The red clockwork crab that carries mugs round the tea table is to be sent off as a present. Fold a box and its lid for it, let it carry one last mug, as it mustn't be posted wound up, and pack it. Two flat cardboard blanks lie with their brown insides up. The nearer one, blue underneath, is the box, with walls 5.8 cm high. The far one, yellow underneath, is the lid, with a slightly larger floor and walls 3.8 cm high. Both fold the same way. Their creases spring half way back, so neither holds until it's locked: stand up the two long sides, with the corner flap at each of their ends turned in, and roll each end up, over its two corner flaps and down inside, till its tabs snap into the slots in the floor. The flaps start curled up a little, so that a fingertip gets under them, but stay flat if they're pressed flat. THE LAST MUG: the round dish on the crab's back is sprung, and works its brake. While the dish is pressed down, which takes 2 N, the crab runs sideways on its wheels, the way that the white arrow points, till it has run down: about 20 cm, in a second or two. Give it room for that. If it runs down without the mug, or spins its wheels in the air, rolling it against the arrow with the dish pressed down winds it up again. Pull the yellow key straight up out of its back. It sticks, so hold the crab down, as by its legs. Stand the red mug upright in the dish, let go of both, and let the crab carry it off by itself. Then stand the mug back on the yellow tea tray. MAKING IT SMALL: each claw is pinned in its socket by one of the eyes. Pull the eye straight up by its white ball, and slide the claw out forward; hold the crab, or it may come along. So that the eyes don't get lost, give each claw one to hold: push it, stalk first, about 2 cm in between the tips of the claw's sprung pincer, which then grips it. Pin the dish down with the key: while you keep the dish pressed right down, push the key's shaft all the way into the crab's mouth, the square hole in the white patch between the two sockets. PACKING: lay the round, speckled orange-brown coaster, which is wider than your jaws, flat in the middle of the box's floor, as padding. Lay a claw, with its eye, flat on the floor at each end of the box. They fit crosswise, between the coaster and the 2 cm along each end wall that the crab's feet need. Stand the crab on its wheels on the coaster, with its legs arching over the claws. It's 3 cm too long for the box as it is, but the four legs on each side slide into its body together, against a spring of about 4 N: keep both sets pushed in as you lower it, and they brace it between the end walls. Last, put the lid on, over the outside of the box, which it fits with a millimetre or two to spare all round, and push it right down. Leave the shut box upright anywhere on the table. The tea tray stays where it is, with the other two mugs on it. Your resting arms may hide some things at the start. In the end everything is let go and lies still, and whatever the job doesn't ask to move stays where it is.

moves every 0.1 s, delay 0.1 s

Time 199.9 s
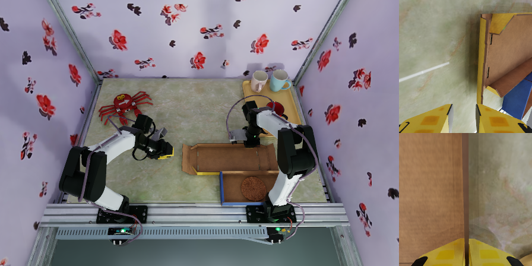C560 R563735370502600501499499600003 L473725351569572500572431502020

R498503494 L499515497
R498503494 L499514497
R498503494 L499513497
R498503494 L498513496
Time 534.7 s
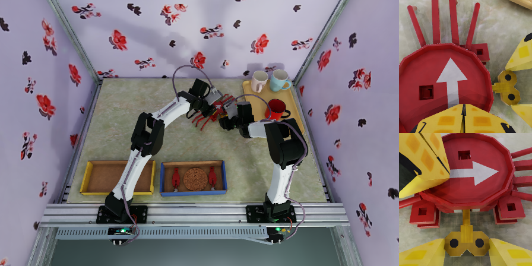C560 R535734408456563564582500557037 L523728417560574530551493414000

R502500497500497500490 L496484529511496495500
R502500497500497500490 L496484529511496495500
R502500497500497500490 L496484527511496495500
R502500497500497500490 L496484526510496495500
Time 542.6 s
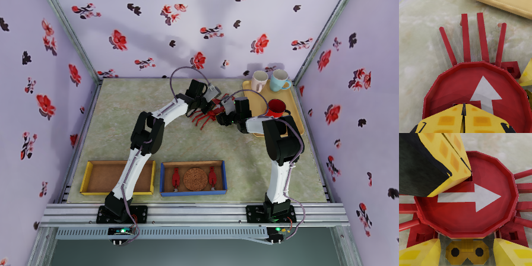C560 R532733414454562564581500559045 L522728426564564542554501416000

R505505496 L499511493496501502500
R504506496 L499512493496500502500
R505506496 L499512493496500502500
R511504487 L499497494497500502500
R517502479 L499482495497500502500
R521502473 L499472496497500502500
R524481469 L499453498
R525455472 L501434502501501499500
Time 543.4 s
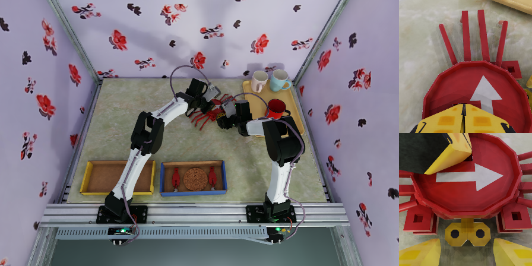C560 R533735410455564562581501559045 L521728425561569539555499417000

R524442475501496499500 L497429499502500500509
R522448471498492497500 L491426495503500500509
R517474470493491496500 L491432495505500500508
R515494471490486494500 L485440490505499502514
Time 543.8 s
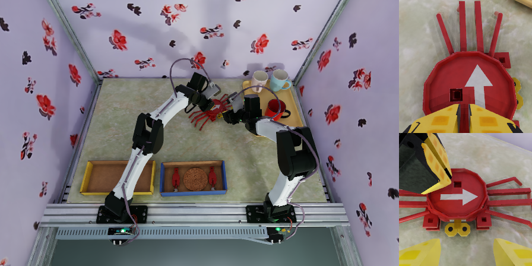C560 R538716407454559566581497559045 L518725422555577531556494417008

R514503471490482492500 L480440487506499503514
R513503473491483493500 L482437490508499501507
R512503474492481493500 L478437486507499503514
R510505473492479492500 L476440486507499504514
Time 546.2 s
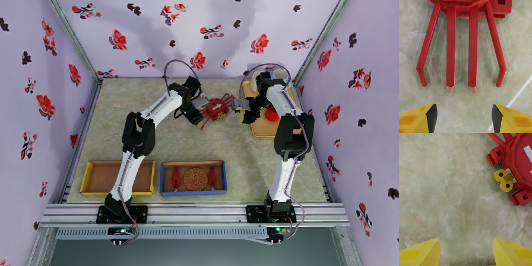C560 R553716397457590505487488598045 L498725402527595515561495421048

R511507464485493497500 L507457513512501493500
R509506466486496499500 L507457513512501493500
R508505469486497500500 L507457513511501493500
R507505470486498500500 L507457513511501493500
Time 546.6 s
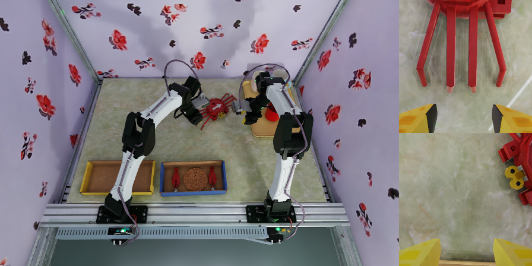C560 R554716396460591502482490598045 L498725402527595515561495421048

R507505470486498501500 L507459512511500493500
R506505471487498501500 L506462510510500493500
R506505471487499501500 L506464509509500494500
R506505471487499501500 L506466509509500494500
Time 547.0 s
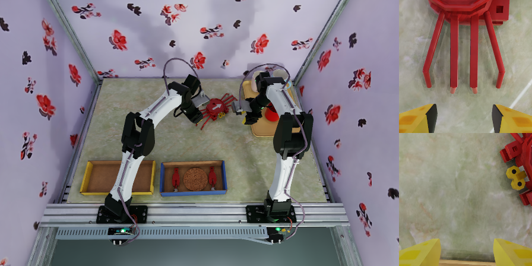C560 R554716395460592501481490598045 L498723403528594517561496421048

R506505471487499501500 L506468509508500494500
R506505471486499501500 L506468509508500494500
R506505471486499501500 L506469509508500494500
R506505471487499501500 L506468509508500494500
R506505472487499501500 L506468509508500494500
R506505472487499501500 L505469509508500494500
R506505472487499501500 L506468509508500494500
R506505472487499501500 L506468509508500494500
R506505472487499501500 L506468509508500494500
R506505473487499501500 L506468509508500494500
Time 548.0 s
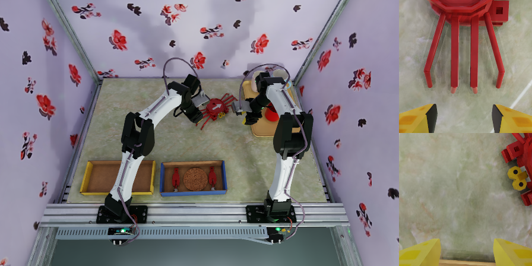C560 R554716395460592500480491598045 L498723403528594517561496421048

R505505475488500501500 L506469509508500494500
R502504479490500501500 L506470508508500494500
R500504481491500501500 L505476507507501495500
R499504482491500501500 L505484505505501496500
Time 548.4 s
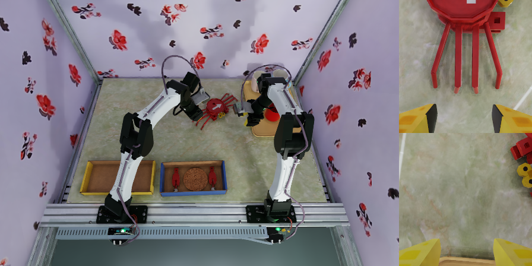C560 R556716393460592497480494598045 L499718404530593521561498421048

R499504483492500501500 L504490504503501497500
R500504483492500501500 L504492503502501498500
R500504483492500501500 L504492503502501498500
R499504484492500501500 L504492503502501498500
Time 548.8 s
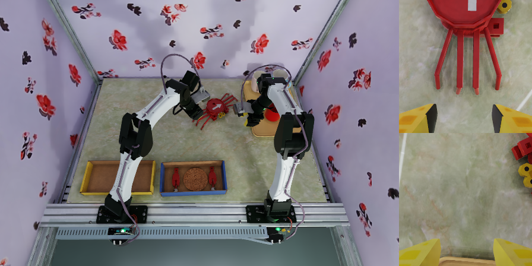C560 R556716392460592497480495598045 L499716405531592522561499421048

R499503484492500501500 L503495501
R499503484492500501500 L502496501
R500503484492500501500 L502496501
R499503484492500501500 L502496501
R499503484492500501500 L502496501
R499503484492500501500 L502496501
R500503485492500501500 L502497501
R499503485492500501500 L502497501
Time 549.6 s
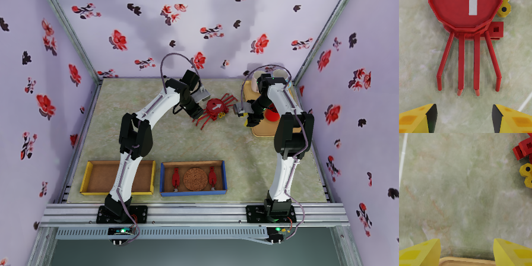C560 R556717391460592496480496598045 L499716405532592523561499420048

R499503487493500501500 L502497500
R499502489495500501500 L503497500
R499501489495500501500 L503497500
R499501490495500501500 L502497500
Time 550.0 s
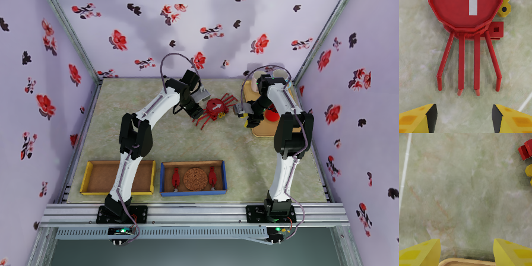C560 R556717391460592494480498598045 L499715406532592523560499420048

R499501490495500501500 L503497500
R499501490495500501500 L506511501
R499501490496500501500 L508523502
R499502490496500501500 L508525502
R499502491496500501500 L509532501
R499500492497500501500 L511532502
R499499493497500501500 L512534502
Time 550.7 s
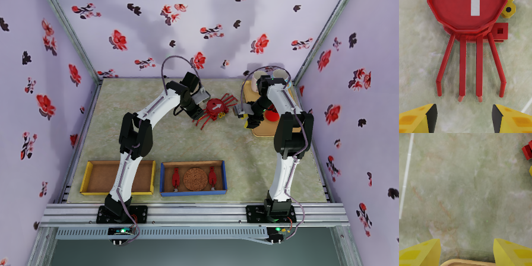C560 R556717390460592493480499598045 L500719407533591525560500420048

R499500493497500501500 L511538500
R499499493497500501500 L510540499497500501500
R499499493497500501500 L509543498496500501500
R499499493497501501500 L508541496495500502500
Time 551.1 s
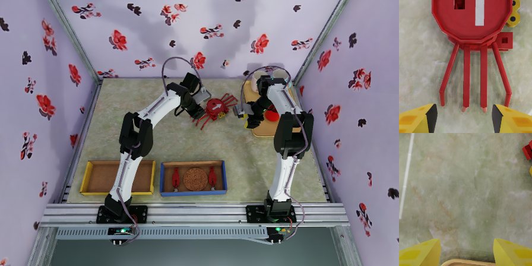C560 R556717390460591493480499598045 L501720409535590528560502420048

R499500494497501501500 L508539496495500502500
R499500494 L509538495495500502500
R499499494 L509538496495500502500
R499500494 L510539496495500502500
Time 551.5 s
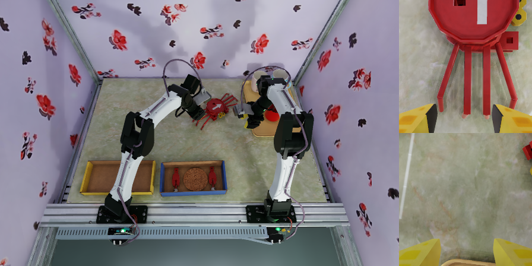C560 R556717390460591492480499598045 L502723410535590528560501420048

R499500494 L509536495495500502500
R499499494 L509532495496500501500
R499499494 L509527494496500501500
R499500494 L509526494496500501500
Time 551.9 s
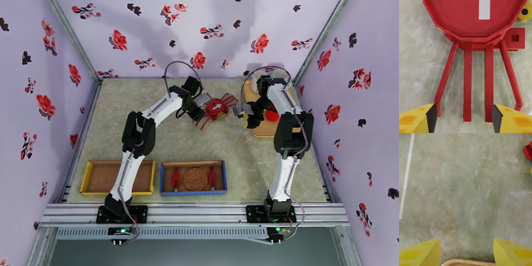C560 R556717390460591492480499598045 L502726410534590527560501420048

R499500494 L508526493496500501500
R499499494 L508526493496500501500
R499500494 L508526493496500501500
R499500494 L508527492496500501500
R499500494 L508527492495500501500
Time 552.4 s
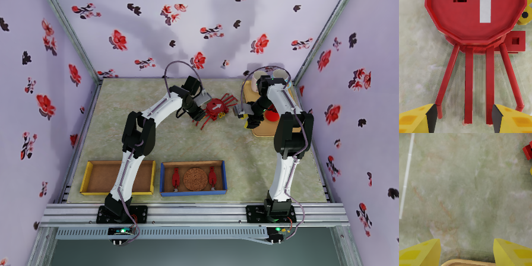C560 R556717390460591492480499598045 L502726411535590528561501421048

R499500494 L507526492495500502500
R499499494 L505524493495500502500
R499499494 L504521494496500502500
R499499495 L505518494497500501500
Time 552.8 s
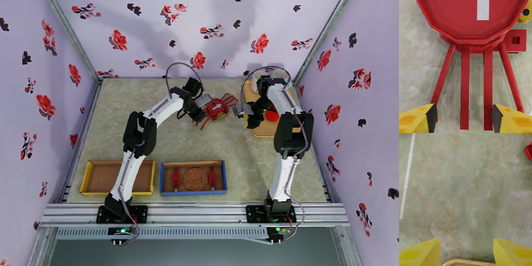C560 R556718389460591492480500598045 L503728410534590527561501420048

R499499496 L504518494497500501500
R499499496 L504518494497500501500
R499499497 L504518493497500501500
R499499498 L504518493496500501500
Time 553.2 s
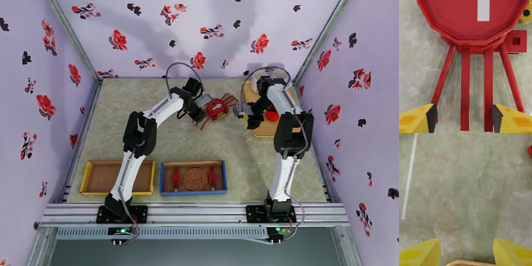C560 R556718388460591491480501598045 L503728410534590527561501421048

R499498499 L504518493496500502500
R499498499 L504517493496500501500
R499498500 L504517493496500501500
R499498500 L504517493496500502500
R499498500 L504517493496500502500
R499498500 L504517493496500501500
R499498500 L504517493496500502500
R500498500 L504517493496500502500
L504517493496500502500
L504517493496500502500
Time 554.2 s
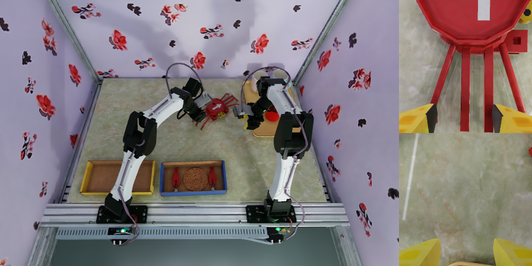C560 R556718388460591490480502598045 L503728410534590527561501421048

L504517493496500502500
L504515494497501501500
L502513495
L502513495
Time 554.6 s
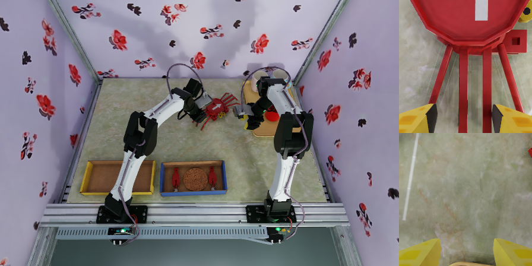C560 R556718388460591490480502598045 L503729410534590526561500421048

L502513495
L501512496
L499506498
L499503499
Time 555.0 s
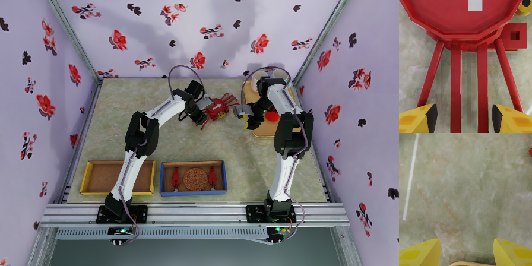C560 R556718388460591490480502598045 L504732409534591525560499420048

L499502499
L499502499
L499502499
L499502499
L499502499
L499502499
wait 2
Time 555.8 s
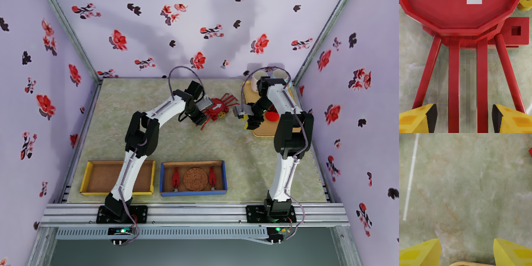C560 R556718388460591490480502598045 L504733408533591524560499420048

L501497502
L501497502
L501497502
L500498501
L500499500
L500499500501500500492
L500498501501500500492
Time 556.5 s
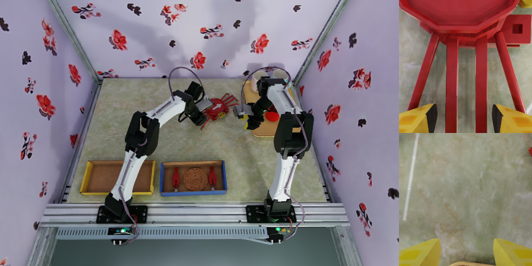C560 R556718388460591490480502598045 L504734408533592523560499420046

L501495502501500499484
L501495502501500499484
L501495502501500499484
L501495502501500499484
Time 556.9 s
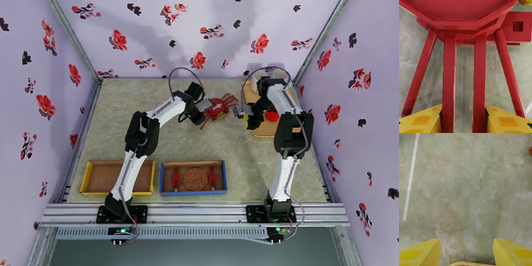C560 R556718388460591490480502598045 L504734408533592523560499420030

L501495502501500499484
L501495502501500499492
L501495502501500499492
L501495502501500499492
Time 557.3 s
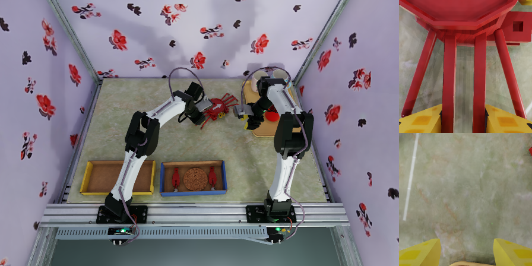C560 R556718388460591490480502598045 L504735408533592523560499420030

L501495502
L501496502
L501496502
L501496502
L501496502
L501496502
L501496502
L501496502
L501496501
L501496501
L501496501
L501496502
L500496493501503500490
L499496484501507500490
L498497475501510500490
L497496467500514500490
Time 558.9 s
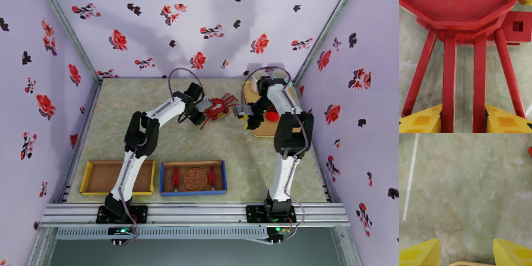C560 R556718388460591490480502598045 L503735407533591524560499420030

L498496462499516500490
L501496461499517500490
L503496460499518499490
L504496459499518499490
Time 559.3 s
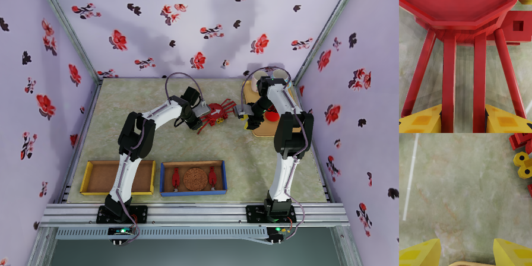C560 R556718388460591490480502598045 L500735400535591521553500415030

L505496458499519499490
L504495458499519499490
L505495467499515499490
L504495469499514499490
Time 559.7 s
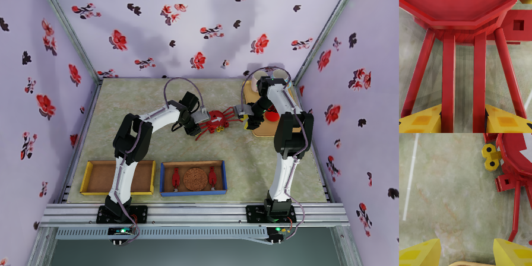C560 R556718388460591490480502598045 L500735391537592516542499409030

L503494471500513499490
L502494470500513499490
L502494475499511499490
L503494478499510499490
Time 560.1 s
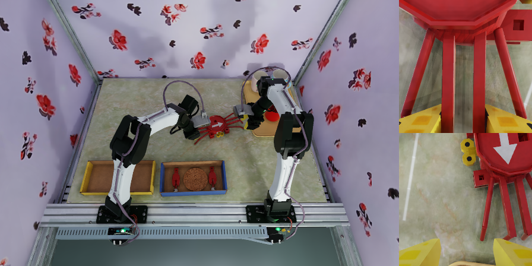C560 R556718388460591490480502598045 L500735386538592513534500406030

L503494478499509499490
L502495476499509499490
L502495475499510499490
L501495476499509499490
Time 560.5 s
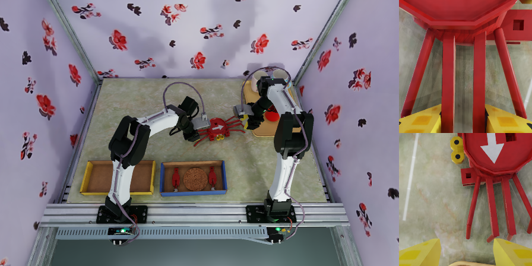C560 R556718388460591490480502598045 L500735384538592512530500405030

L502495477499509499490
L502495480499508499490
L503495483499507499490
L502495484498506499490
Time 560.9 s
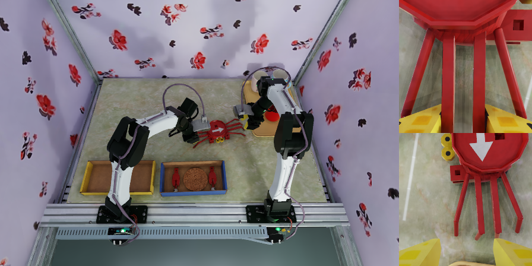C560 R556718388460591490480502598045 L500735381539592511526500403030

L502495484498505499490
L502495485498505499490
L502495484498505499490
L502495485498505499490
L502495485498505499490
L502495485498505499490
L502495485498505499490
L502495485498505499490
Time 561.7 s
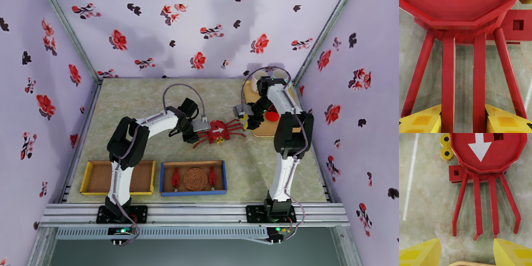C560 R556718388460591490480502598045 L500735381539592511525500403030

L502495486498504499490
L502495489498503499490
L501495494
L500495499
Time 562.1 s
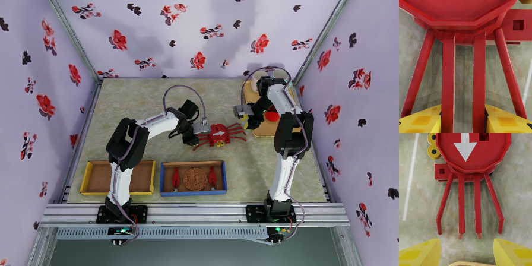C560 R556718388460591490480502598045 L500735378539592507522499402030

L500495499
L500495499
L500495499
L500495499
L500495499
L500495500
L501496502
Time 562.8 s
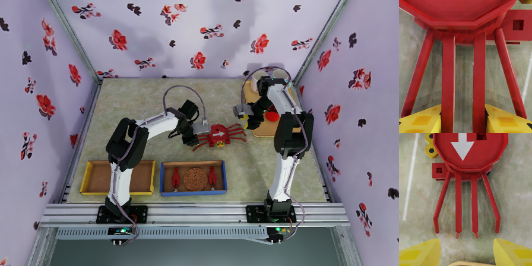C560 R556718388460591490480502598045 L500735377539592507521498402030

L501496503
L502496504
L502496504
R498514499 L501498503
R497526497 L500499502
R497528497 L500500502
R496531500 L501500503
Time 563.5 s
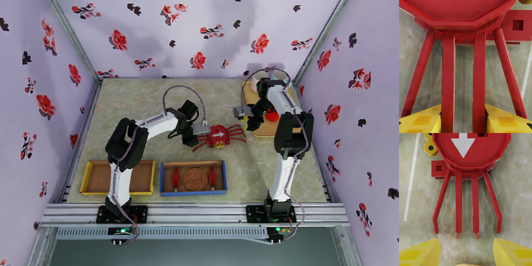C560 R556721386460591488480504598045 L500735376539592506521497402030

R494528505503500500500 L501500505
R494527505 L502500505
R493526504 L502500506
R491524504 L502500505
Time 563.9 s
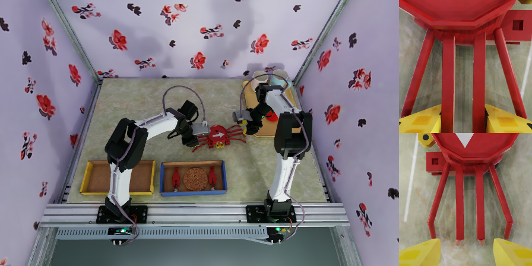C560 R556726386460591489481503598045 L499735376539592506521497402030

R490523502 L502500505
R491520502 L502500505
R492520501 L502500505
R492520500 L502500505
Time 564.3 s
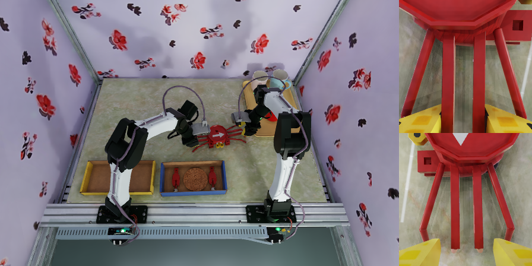C560 R555728387460591491481501598045 L499735376539592506521497402030

R491522499 L502500506
R490523499 L501500505
R492520500 L501500505
R493519499 L501500505
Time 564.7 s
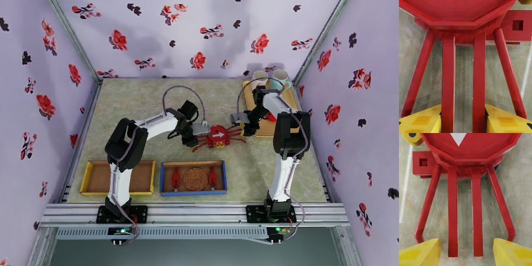C560 R554730387460591492481501598045 L500735376539592506521497402030

R495518499 L501500505
R495517498 L501500505
R495517498 L501500505
R495517498 L501499505
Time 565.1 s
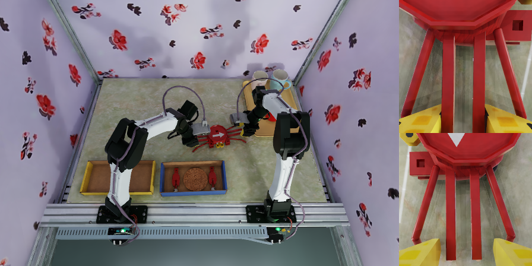C560 R554730387460591492481500598045 L500735376540592506521497402029

R495517498 L501499505
R495517498 L501500504
R495517498 L500500504
R495515498 L500500504
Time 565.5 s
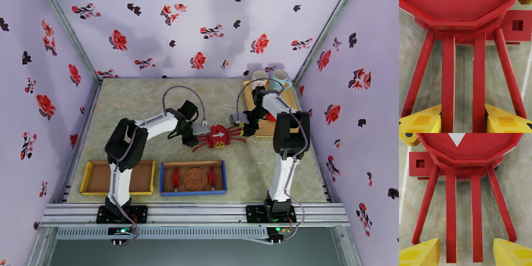C560 R553731387460591492481500598045 L500735376540592506521497402029

R496512499 L500499504
R498510500 L501499504
R500509499 L501499504
R500509499 L500500504
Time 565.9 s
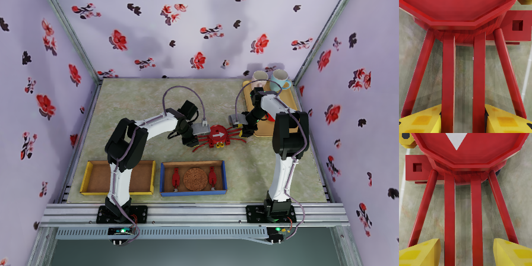C560 R552732387460591493481499598045 L500735376540592506521497402029

R500509498 L500499504
R500509498 L500499504
R500509498 L501499503
R500508498 L501499504
R500509498 L500499504
R500507498 L500499504
R500505498 L500500503
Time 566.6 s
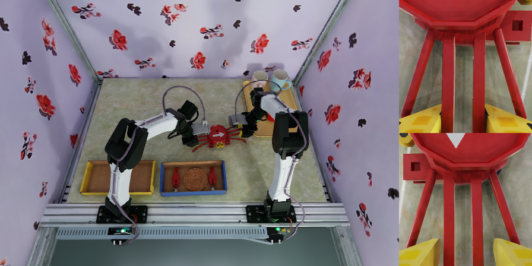C560 R552733387460591492481500598045 L500735376540591506521498402029

R500505498 L500500503
R500505498 L500499503
R500505499 L500500503
R500504499 L500500503
R500504499 L500500503
R500504499 L500500503
R500504499 L500500503
R500504499 L500500503
R500504499 L500500503
R500503499 L500500502
hold
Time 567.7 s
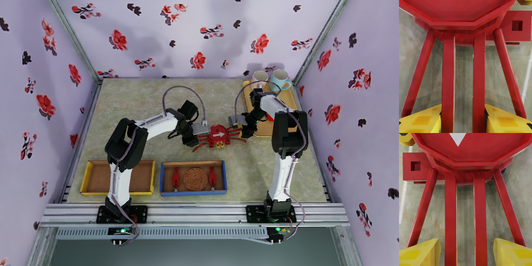C560 R552734386460591491481501598045 L500735376540591507521498402029

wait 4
R500500500500500500492
R500500500500500500492
R500500500500500500484
R500500500500500500484
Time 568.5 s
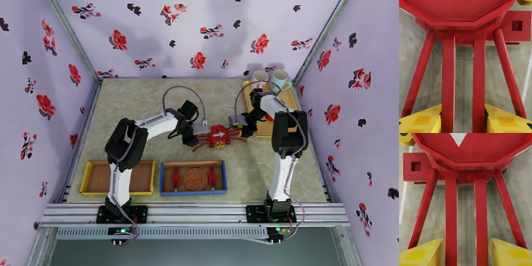C560 R552734386460591491481501598035 L500735377540591507521498402029

R500500500500500500484
R500500500500500500484
R500500500500500500492
R500500500500500500492
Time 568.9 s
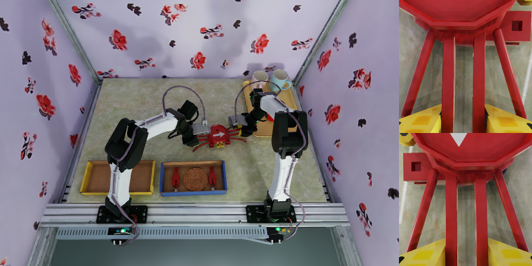C560 R552734386460591491481501598029 L500735377540591507521498402029

R500500500500500500492
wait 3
R500485500 L500485501
R500470500 L501470502500501500490
R500456500 L502456502
R500445499 L502445501
